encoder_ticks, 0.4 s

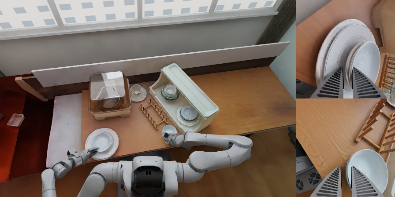R joints 17 -81 -124 -153 65 -55 -29, 351 -163 51, 41 20 -89, 86 -40 31, 25. L joints 133 33 -49 -109 -130 59 21, 254 381 46, 57 -44 -70, 59 -38 71, 22. Camera -164 23 1414, 55 -2 -84, 0 -100 3
2236,1129,635,302,2786,1423,1720,25,3558,2424,1489,804,567,2717,2286,22

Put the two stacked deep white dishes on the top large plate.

2307,1064,667,226,2854,1355,1738,26,3558,2424,1488,804,566,2717,2286,23
